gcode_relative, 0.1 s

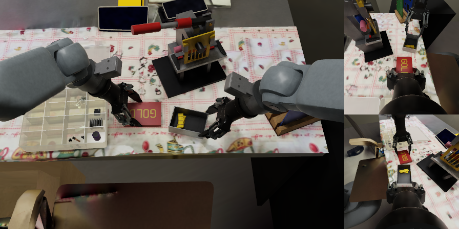R 524 -103 31, 16 48 -86, 95 -33 0, 68. L 581 71 11, -3 -50 -87, -100 6 0, 75. Camera 111 13 876, 47 -3 -88, -7 -100 0

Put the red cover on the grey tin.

T1 G91 G1 X-0.1 Y0.2 Z-2.3 A0.0 B0.0 C0.0 S26.6
T2 G91 G1 X0.1 Y0.2 Z-0.5 A0.0 B0.0 C0.0 S34.3
